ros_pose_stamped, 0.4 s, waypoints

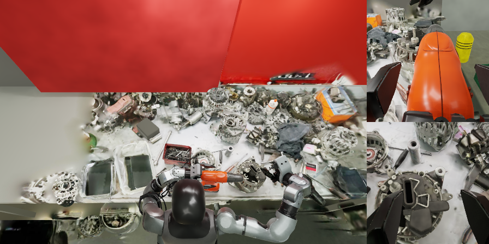R 233 -353 225, 68 35 -64, 45 -89 -1, 57. L 194 -110 182, -5 -100 -6, -100 5 -2, 81. Camera -81 43 1098, 52 -1 -85, 2 -100 2
right_pose: {position: {x: 0.2330, y: -0.3528, z: 0.2254}, orientation: {x: -0.883, y: -0.207, z: -0.409, w: 0.101}}
right_gripper: {position: 0.0574}
left_pose: {position: {x: 0.1937, y: -0.1100, z: 0.1824}, orientation: {x: 0.495, y: -0.532, z: 0.478, w: 0.493}}
left_gripper: {position: 0.0811}

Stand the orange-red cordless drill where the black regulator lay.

right_pose: {position: {x: 0.2329, y: -0.3529, z: 0.2257}, orientation: {x: -0.883, y: -0.207, z: -0.409, w: 0.101}}
right_gripper: {position: 0.0580}
left_pose: {position: {x: 0.1933, y: -0.1034, z: 0.1724}, orientation: {x: 0.516, y: -0.538, z: 0.456, w: 0.487}}
left_gripper: {position: 0.0814}
